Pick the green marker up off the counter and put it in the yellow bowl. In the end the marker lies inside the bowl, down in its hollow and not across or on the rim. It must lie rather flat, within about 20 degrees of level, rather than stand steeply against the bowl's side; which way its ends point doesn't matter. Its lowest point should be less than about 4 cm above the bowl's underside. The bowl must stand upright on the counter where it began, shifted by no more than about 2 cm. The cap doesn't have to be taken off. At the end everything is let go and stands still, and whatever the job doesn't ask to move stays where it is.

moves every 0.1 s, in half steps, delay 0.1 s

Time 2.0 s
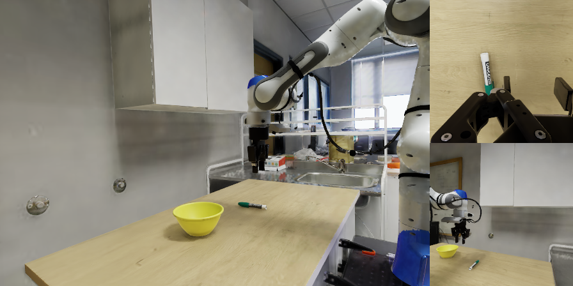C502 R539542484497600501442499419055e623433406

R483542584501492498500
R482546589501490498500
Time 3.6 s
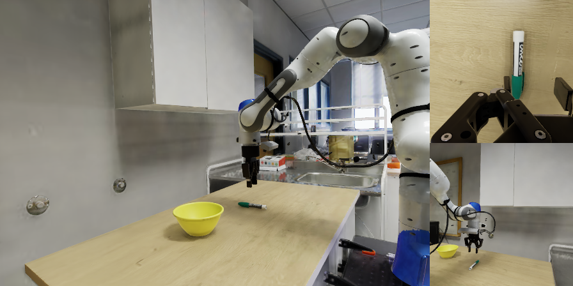C502 R536559503501600499448500414055e606440423

R492496517
R492496515
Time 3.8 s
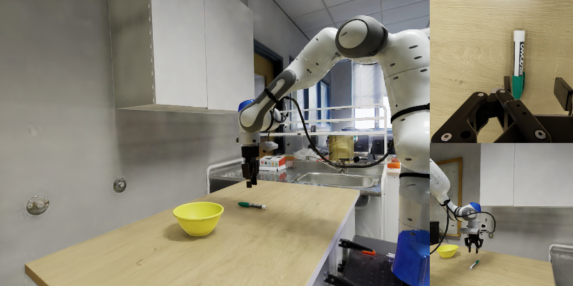C502 R536559503501600499448500414055e606440424

R494496514
R495498512
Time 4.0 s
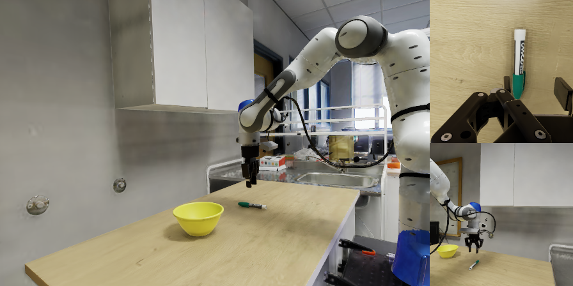C502 R535559504501600500449500414055e606440424

R496500507
R497500505
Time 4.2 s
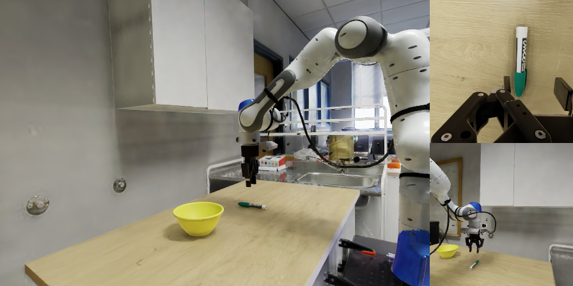C502 R535559505500600500449500414055e606440424

hold
hold
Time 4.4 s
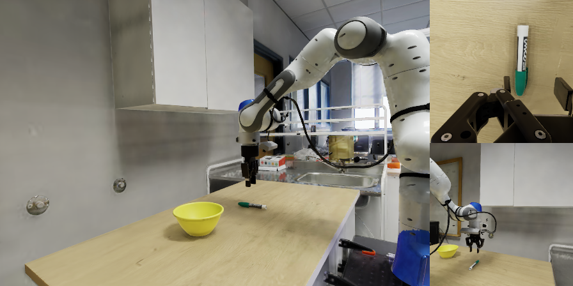C502 R535559505500600500449500414055e606440424

hold
hold
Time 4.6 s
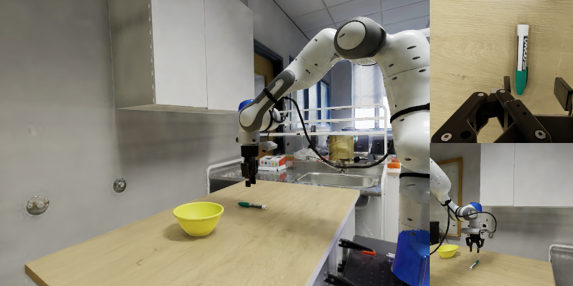C502 R535559506499600500449499414055e606440425

hold
R501530498
R504560499
R508582498
